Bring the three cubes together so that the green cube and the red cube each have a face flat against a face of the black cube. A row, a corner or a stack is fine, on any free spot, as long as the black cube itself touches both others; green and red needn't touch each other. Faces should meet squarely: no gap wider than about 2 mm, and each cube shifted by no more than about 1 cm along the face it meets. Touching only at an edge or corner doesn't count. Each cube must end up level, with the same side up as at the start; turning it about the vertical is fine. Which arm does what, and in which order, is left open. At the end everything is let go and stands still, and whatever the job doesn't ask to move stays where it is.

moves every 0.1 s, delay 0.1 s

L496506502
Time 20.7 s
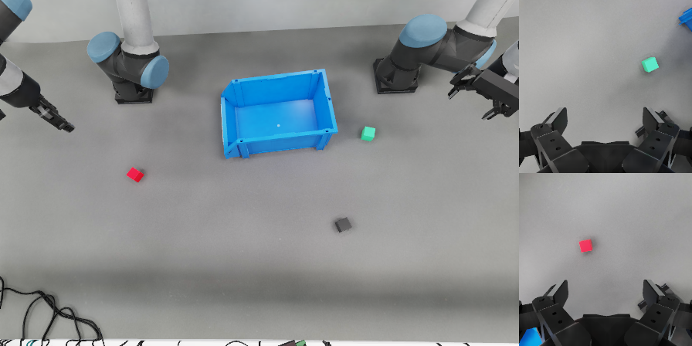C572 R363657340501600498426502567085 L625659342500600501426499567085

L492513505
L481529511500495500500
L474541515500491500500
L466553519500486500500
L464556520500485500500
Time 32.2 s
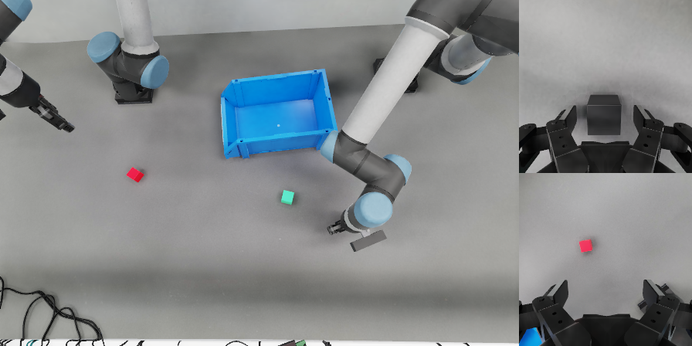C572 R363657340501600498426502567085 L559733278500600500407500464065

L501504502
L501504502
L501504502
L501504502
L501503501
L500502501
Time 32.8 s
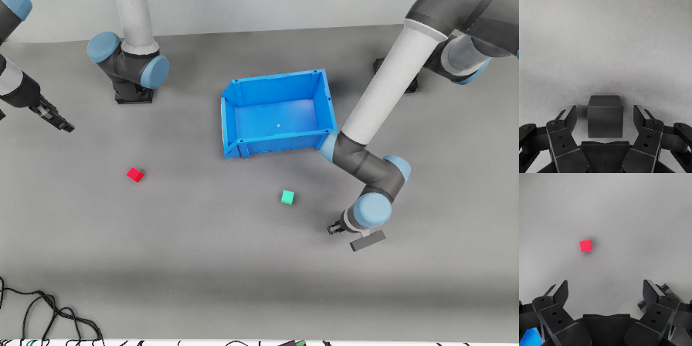C572 R363657340501600498426502567085 L559734279500600500407500464065

hold
hold
hold
L500500500500500500460
L500500500500500500460
L500500500500500500460
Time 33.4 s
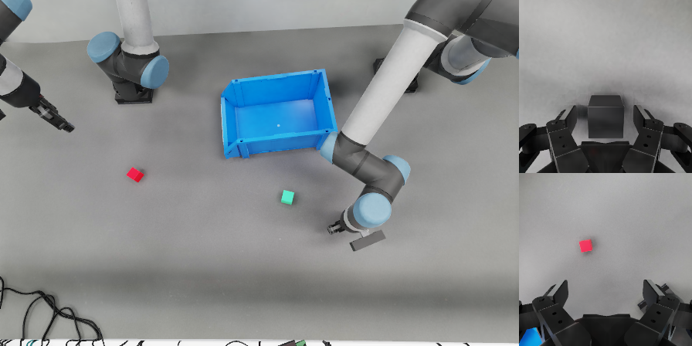C572 R363657340501600498426502567085 L559735279500600500407500464057

L500500500500500500460
L500500500500500500466
L500500500500500500466
R502508498 L500490501500500500466
R504516496 L500480501
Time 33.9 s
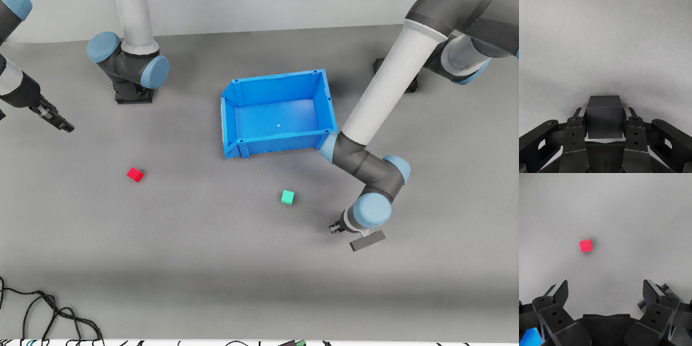C572 R363657340501600498426502567085 L559734279500600500407500464034

R509537490500497500500 L486465508500504500490
R512551486501495500500 L472456515499507501490
R515565482501493501500 L451459527499518501490
R516568481501493501500 L440468534499526501490
R517570481501492501500 L432479540499532500490
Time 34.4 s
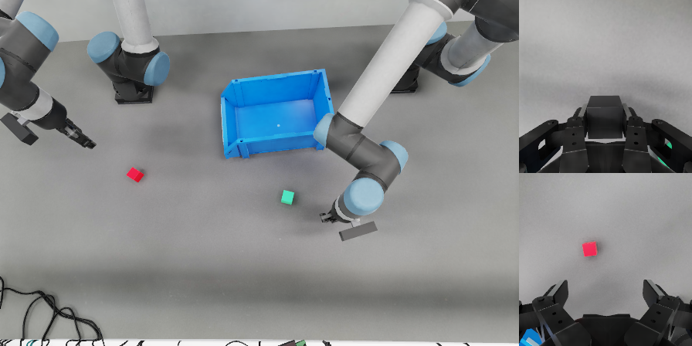C572 R367677334501600499422501562085 L548721286500600501403501477034

R517570481501492500500 L431482540499532501490
R515563484501493500500 L436486537499529501490
R513557485501495500500 L441487533500526501490
R509539490 L458490523499515500490
R506527493 L471492516499508500490
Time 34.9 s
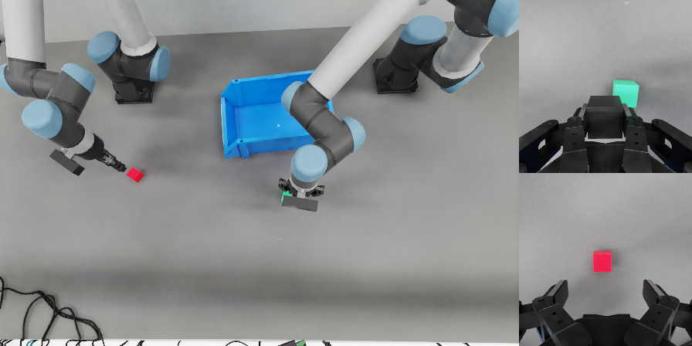C572 R374706326500600500416500554085 L520716304500600501403500523034

R503511498 L487495506
R502506499 L494496502
L498497499
L499498499
L499498499
L499498499
L499498499
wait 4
R500508501500499500480 L499507495500499500490
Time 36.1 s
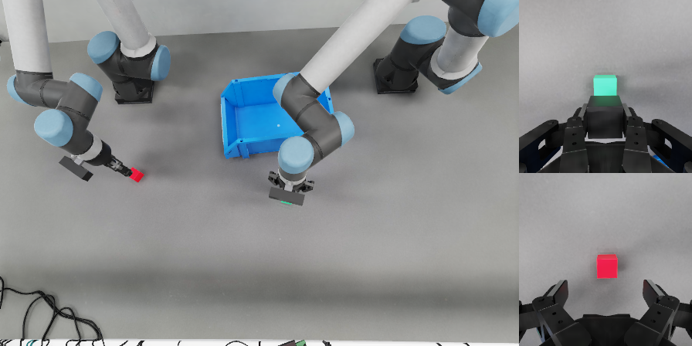C572 R375711325500600500416500554085 L515715307500600500404500527034

R500516501500499500480 L498515490
R499535502500499500482 L498524489
R499547502 L498526492500499500490
R499550502 L499521496
R500543501 L501516499
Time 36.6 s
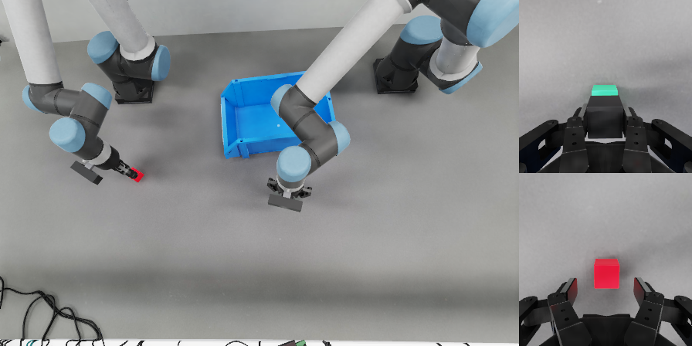C572 R375724326500600500415500553065 L514722303500600500403500526034

R499530500 L502509500
R499520500 L502506500
R499508500 L502503500
R500503500 L502503500
L502503500
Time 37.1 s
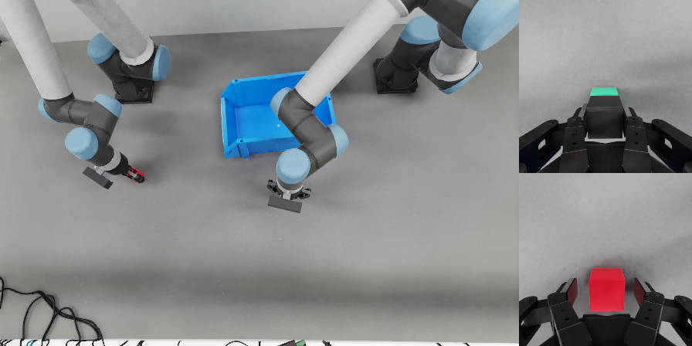C572 R375735326500600500415500553065 L514724303500600500403500525034

L501502500
hold
hold
hold
R499500499500499500460 L501500500500500500516
R499500499500499500460 L500500500500500500516
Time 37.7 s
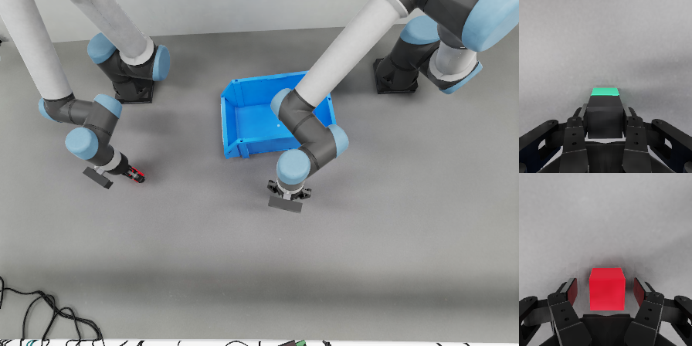C572 R375735326500600500415500553064 L514725303500600500403500525034

R499500499500500500460 L500500500500500500516
R500499500500501500460 L500499500500500500512
R500499500500500500466
R500500500500500500466
R500500499499500501466
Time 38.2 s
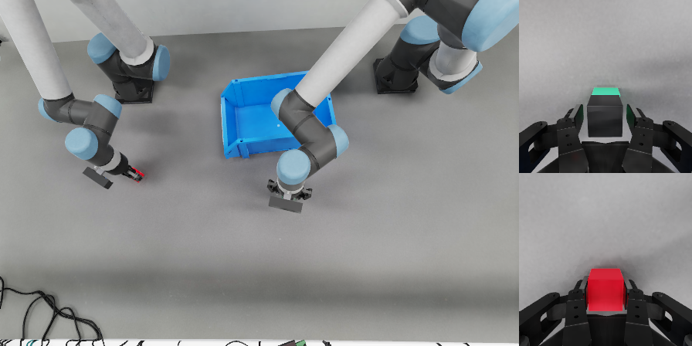C572 R375735326500600501415500552034 L514725303501600500403501525050

hold
R500491500 L500491500500500501535
R500483501 L499483500500500501535
R512469498 L507467503500500500535
R523461496 L515456505500500500522
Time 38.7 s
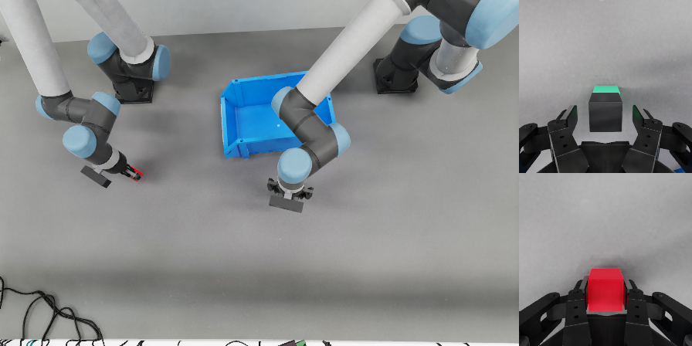C572 R375731326500600500415500553034 L514722303500600500403500525069

R546462493500498500490 L535455512500500500509
R560470491 L550463518
R572481490499496500490 L563475523
R572486490499495500490 L566482524
R573491490500494500490 L568488524
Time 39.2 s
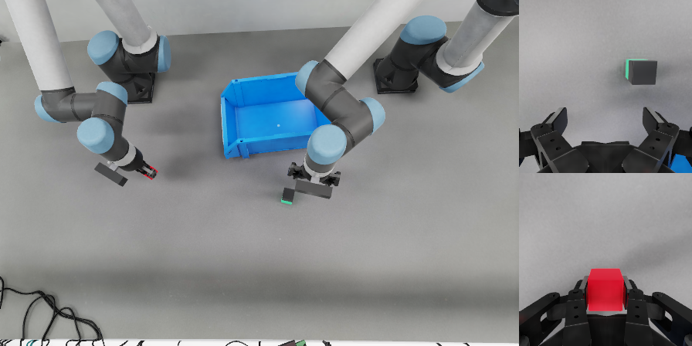C572 R399718323500600500413500550034 L534706310501600500403501525085

R574492490500495500490 L568490524
R575493491500495500490 L567491524
R575493491500495500490 L567491524
R574493491500494500490 L560492521
R574494491500495500490 L553493519
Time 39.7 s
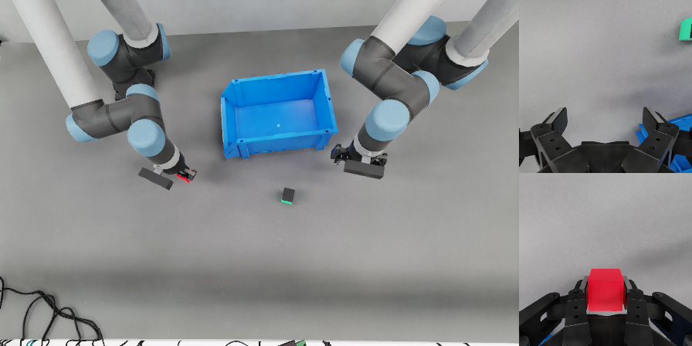C572 R432714318500600500409500542034 L565702321501600500403501525085

R574494491500494500490 L536495513
R574494491500495500490 L525496510
R575493491500494500490 L511498504
R574494492500495500490 L505499502
R575494491500495500490
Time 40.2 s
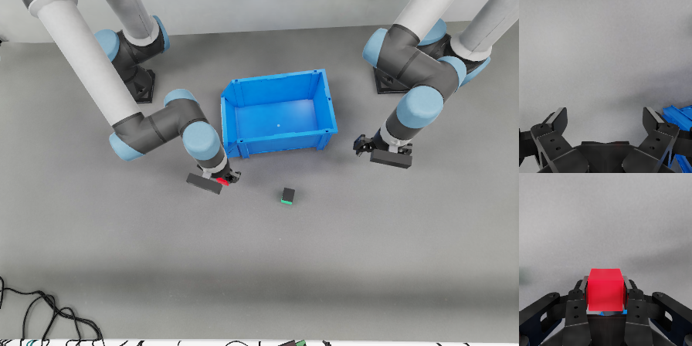C572 R466710313500600500406500534034 L579701326501600500403500525085

R574494492500495500490
R575494491500495500490
R574494492500495500490
R567496493500497500490
R559497494
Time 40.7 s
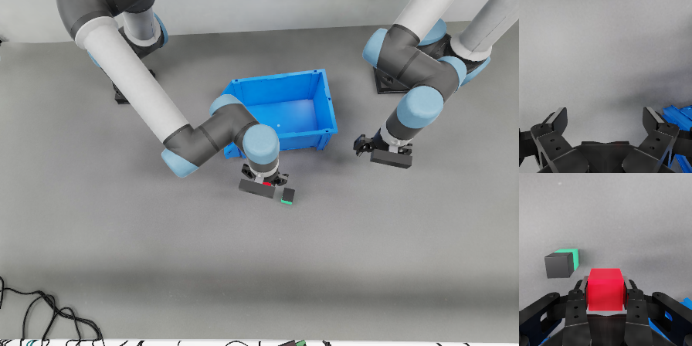C572 R499706308500600500404500526034 L579701326501600500403500525085

R542499496500499500490
R529499498
R513501500
R506502501
R502502502
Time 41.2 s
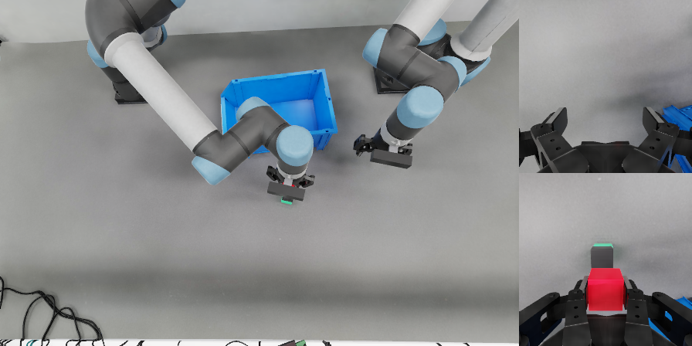C572 R514705306500600500403500525034 L579700326500600500403500525085

R502502502
R502502501
R501502501
R501502501
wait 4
R500508493
R500515487500498500490
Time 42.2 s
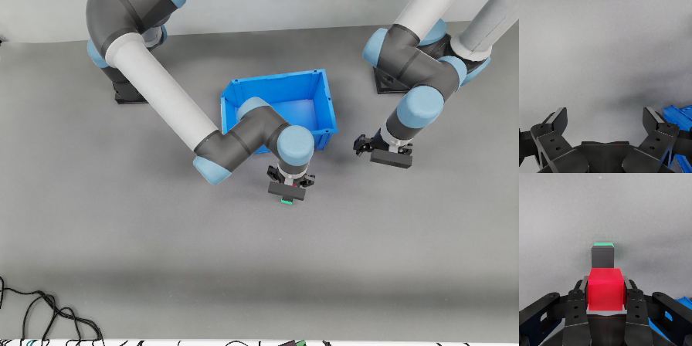C572 R515706307500600500403500525034 L579700326500600500403500525085

R500523486
R500525490500497500490
R499521494
R499515497
R498507498
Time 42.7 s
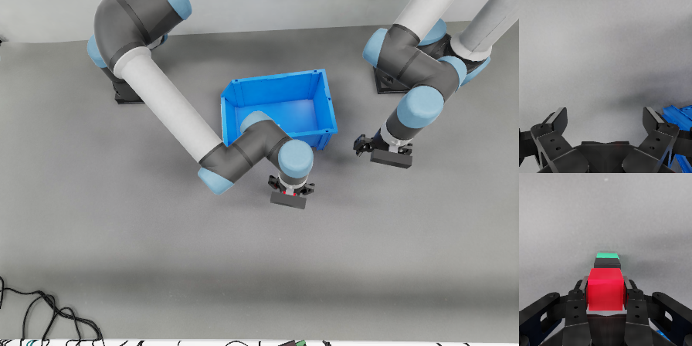C572 R515715303500600500402500522034 L579700326500600500403500525085

R498503499
R498501499
R498501499
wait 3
R499500500500501500514
R500500500500501500506
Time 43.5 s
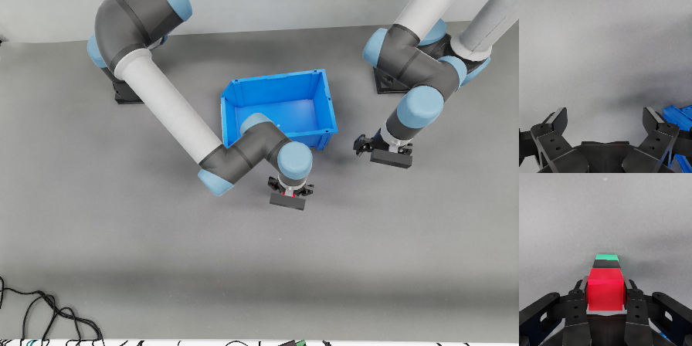C572 R515716303500600500402500522034 L579700326500600500403500525085

R500499500500500500518
R500498499500500500512
R500490500500500500540
R500482499500500500536
R497461502500500500531
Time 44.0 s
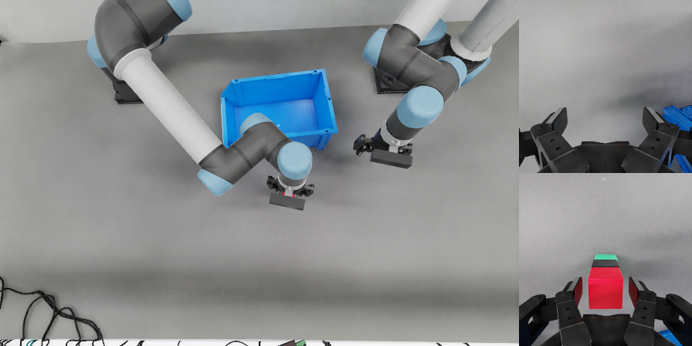C572 R514715303499600501403499522060 L579700326500600500403500525085

R494445504499500499519
R486441512499500499507
R479449517
R480465516
R484477512
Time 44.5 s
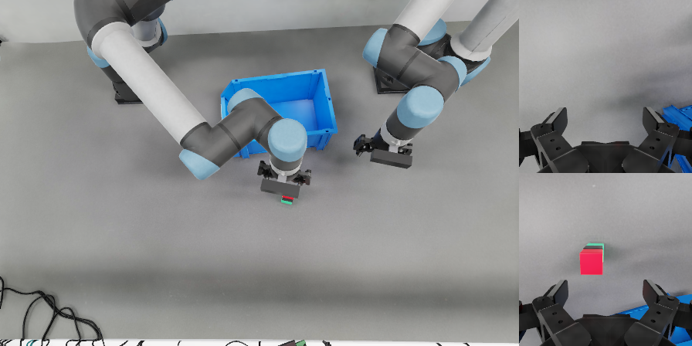C572 R509695307500600500403500522085 L579700326500600500403500525085

R492489506
R496493503
R500496500
R500496500
R500496499
R500496500
R500497500
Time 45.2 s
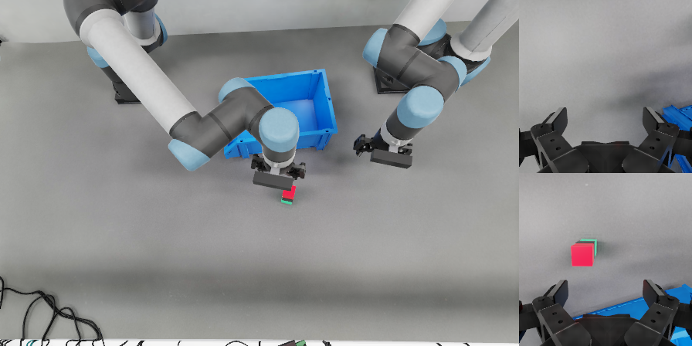C572 R506692309500600500403500522085 L579700326500600500403500525085

R501498500
hold
hold
hold
hold
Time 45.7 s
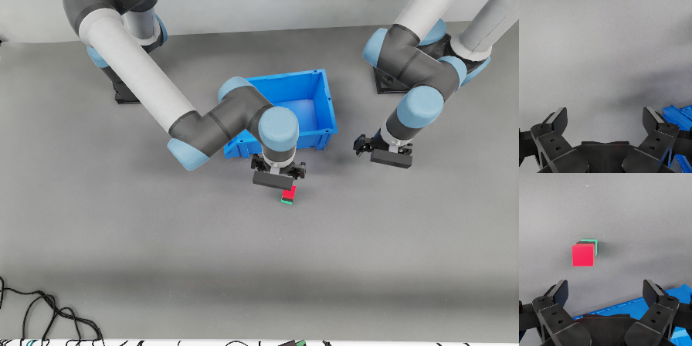C572 R506691309500600500403500522085 L579700326500600500403500525085

hold
hold
hold
hold
hold
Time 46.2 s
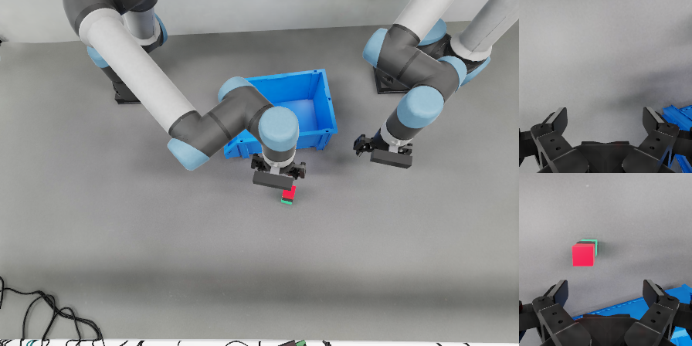C572 R506691309500600500403500522085 L579700326500600500403500525085

hold
hold
hold
hold
hold
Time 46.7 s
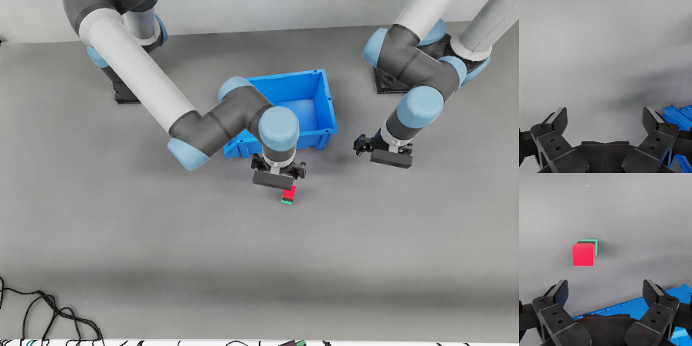C572 R506691309500600500403500522085 L579700326500600500403500525085

done
